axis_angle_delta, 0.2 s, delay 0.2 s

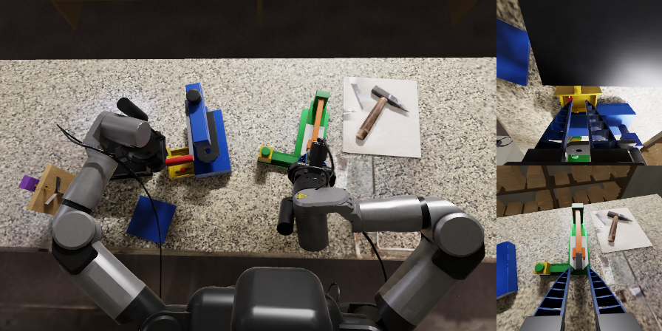R 433 -136 183, 71 -13 -69, -19 -98 -1, 32. L 463 314 79, 4 -12 -99, 98 20 2, 25. Camera 147 1 1083, 28 5 -96, 2 -100 -4

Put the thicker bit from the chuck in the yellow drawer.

right position: 0.0 0.0 0.0; rotation: 0.70 -0.57 0.43 0.1; gripper: 3.2
left position: 0.1 -1.0 0.3; rotation: -0.25 0.75 -0.61 0.3; gripper: 2.6
